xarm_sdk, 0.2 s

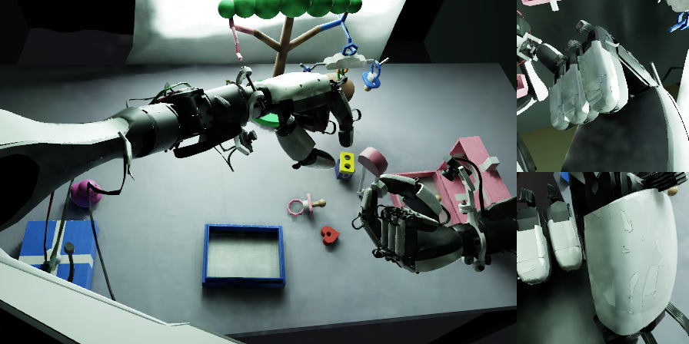R 319 -56 165, 75 63 20, 58 -78 25, 9, tips 16 89 75, 15 53 79, 21 74 13, 40 72 5, 56 71 -7. L 368 1 189, -61 -73 -30, 71 -67 20, 28, tips 26 -96 78, 27 -42 80, 20 -73 15, 36 -72 4, 53 -71 -8. Camera -5 209 702, 54 -14 -83, -9 -99 11
right.set_servo_cartesian([319.3, -56.0, 164.7, 50.7, -71.1, 167.7])
right.set_gripper_position(84)
right.move_thumb(15.8, 88.7, 75.4)
right.move_index(15.4, 53.0, 78.7)
right.move_middle(21.3, 74.4, 13.0)
right.move_ring(39.5, 72.0, 4.7)
right.move_little(56.0, 71.1, -7.5)
left.set_servo_cartesian([367.9, 1.2, 189.3, 146.4, 68.6, 14.9])
left.set_gripper_position(250)
left.move_thumb(25.9, -96.0, 78.0)
left.move_index(27.3, -41.8, 80.3)
left.move_middle(19.9, -73.1, 15.2)
left.move_ring(36.0, -72.4, 3.9)
left.move_little(52.6, -71.0, -7.5)

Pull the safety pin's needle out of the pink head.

right.set_gripper_position(0)
right.move_thumb(15.8, 88.8, 75.4)
right.move_index(15.4, 52.9, 78.7)
left.set_servo_cartesian([369.1, -7.4, 191.0, 144.6, 65.3, 7.6])
left.set_gripper_position(215)
left.move_thumb(25.8, -96.5, 78.1)
left.move_index(27.3, -41.5, 80.4)
